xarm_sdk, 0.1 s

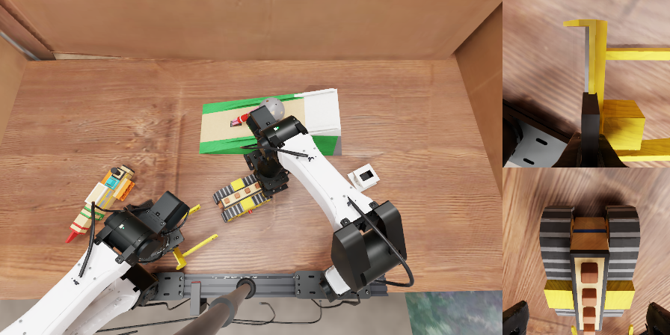R 266 -56 123, -11 23 -97, -90 -44 0, 71. L 111 182 113, 5 5 -100, 54 -84 -2, 8. Camera 53 -33 850, 33 0 -95, -1 -100 0
right.set_servo_cartesian([266.4, -55.9, 122.9, -179.7, 14.9, -63.9])
right.set_gripper_position(685)
left.set_servo_cartesian([111.2, 181.5, 112.5, -179.1, -4.0, 32.3])
left.set_gripper_position(78)

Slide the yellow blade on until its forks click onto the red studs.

right.set_servo_cartesian([261.8, -49.0, 107.4, -180.0, 14.9, -63.6])
right.set_gripper_position(696)
left.set_servo_cartesian([111.1, 181.5, 112.4, -179.1, -4.0, 32.2])
left.set_gripper_position(0)
